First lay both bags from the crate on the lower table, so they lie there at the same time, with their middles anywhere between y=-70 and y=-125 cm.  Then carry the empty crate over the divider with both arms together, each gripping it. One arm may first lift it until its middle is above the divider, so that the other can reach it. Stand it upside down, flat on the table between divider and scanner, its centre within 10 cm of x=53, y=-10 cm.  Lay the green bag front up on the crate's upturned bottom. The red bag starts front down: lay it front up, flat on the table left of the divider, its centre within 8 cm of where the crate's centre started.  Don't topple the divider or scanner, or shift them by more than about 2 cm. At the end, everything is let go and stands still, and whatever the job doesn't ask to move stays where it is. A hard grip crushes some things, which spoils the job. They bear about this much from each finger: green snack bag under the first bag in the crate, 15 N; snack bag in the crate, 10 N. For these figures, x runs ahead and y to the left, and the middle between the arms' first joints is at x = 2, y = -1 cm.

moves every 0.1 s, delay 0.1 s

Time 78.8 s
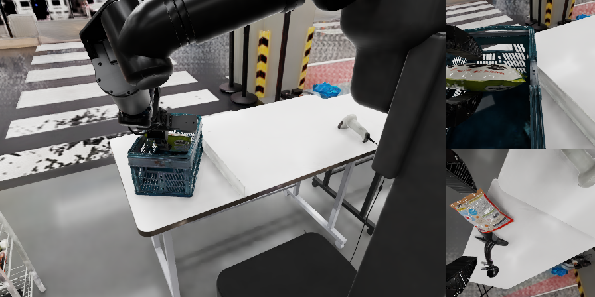C534 R704621522534571562534429562094e691549405 L452631466505570571495572430054e469528360

L500500500500500500495
L500500500500500500495
L500500500500500500495
L500500500500500500495
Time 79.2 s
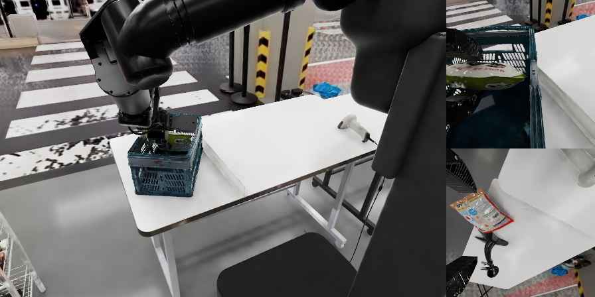C534 R704621522534571562534429562094e691549405 L452631466505570571495572430048e469528360

L500500500500500500495
L500500500500500500495
L500500500500500500495
L500500500500500500495
